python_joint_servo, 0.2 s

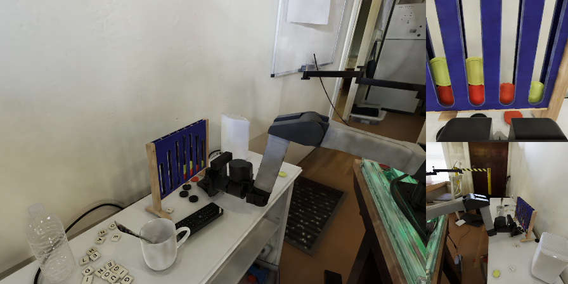R joints -4 170 90 76 12 0, 615 -76 10, 96 -27 -7, -27 -96 1, 0. Camera 318 567 504, 32 -85 -41, -94 -35 0
arm.servo_j([-0.065, 2.963, 1.568, 1.322, 0.214, 0.005])
arm.gripper.move(0.000)

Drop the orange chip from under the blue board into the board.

arm.servo_j([-0.072, 2.983, 1.638, 1.299, 0.208, 0.007])
